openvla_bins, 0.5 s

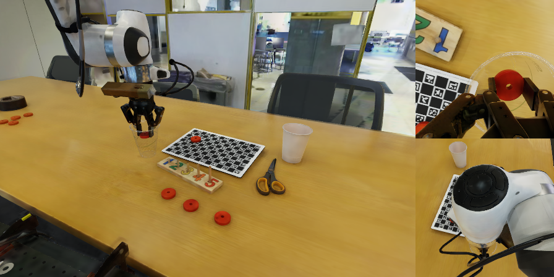R -202 -19 780, 0 90 43, -97 -10 20, 37. Camera 407, 0 -90 -44

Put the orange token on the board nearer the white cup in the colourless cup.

128 129 129 128 128 128 150
